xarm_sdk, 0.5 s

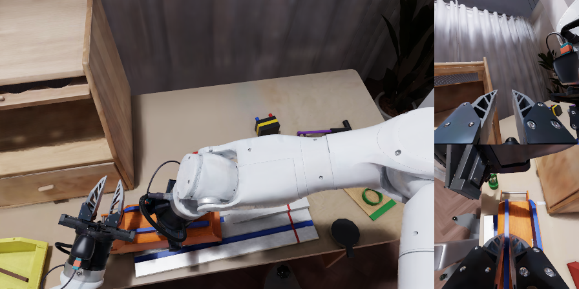R 342 79 110, 1 48 -88, 100 -3 -1, 8. L 404 158 220, 84 -38 38, -33 -92 -20, 23. Camera 88 -12 817, 54 -8 -84, -14 -99 0
right.set_servo_cartesian([341.8, 78.8, 110.4, -179.4, -28.6, 87.9])
right.set_gripper_position(79)
left.set_servo_cartesian([403.5, 158.3, 220.5, -27.1, -64.6, -174.8])
left.set_gripper_position(229)

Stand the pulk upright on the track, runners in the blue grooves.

right.set_servo_cartesian([355.6, 50.5, 152.0, -169.4, -33.1, 77.4])
right.set_gripper_position(0)
left.set_servo_cartesian([403.6, 158.3, 220.3, -27.3, -64.6, -174.6])
left.set_gripper_position(235)
